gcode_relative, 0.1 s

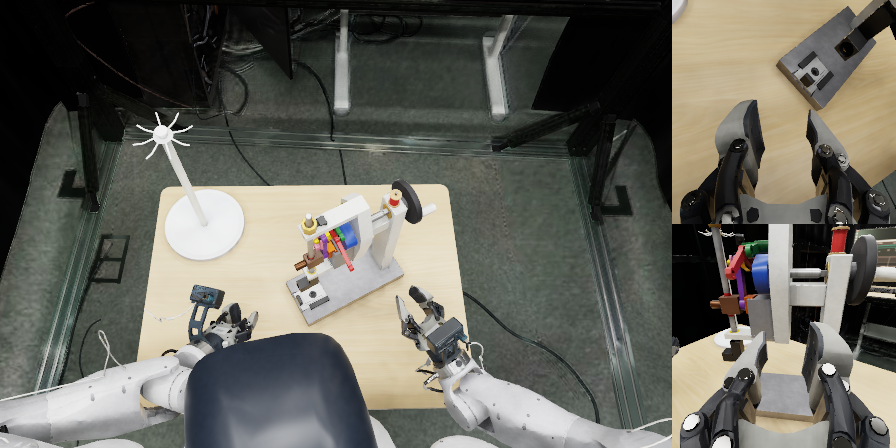R 353 -211 261, 79 54 29, 56 -83 0, 32. L 353 122 134, 72 -46 -52, -28 -88 39, 39. Camera 17 -44 1255, 44 -3 -90, -1 -100 2

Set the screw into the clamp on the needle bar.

T1 G91 G1 X0.0 Y0.0 Z0.0 A0.0 B0.0 C0.0 S32.2
T2 G91 G1 X-12.2 Y17.7 Z-11.2 A2.1 B4.9 C4.1 S39.9
